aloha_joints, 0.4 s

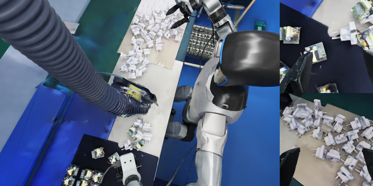R joints 8 -57 -49 1 18 42 82, 224 -354 173, 69 41 -59, 46 -88 -7, 82. L joints 8 105 -32 17 -60 -27 -47, 231 318 87, 44 -44 -78, -83 -54 -16, 62. Camera 194 236 758, 10 -30 -95, -95 -30 0
[0.133, 1.837, -0.565, 0.288, -1.052, -0.466, -0.823, 0.75, 0.147, -0.992, -0.858, 0.019, 0.308, 0.739, 1.427, 1.00]

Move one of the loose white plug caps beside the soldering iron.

[0.200, 1.975, -0.614, 0.098, -1.059, -0.611, -0.813, 0.77, 0.147, -0.992, -0.858, 0.019, 0.308, 0.739, 1.427, 1.00]
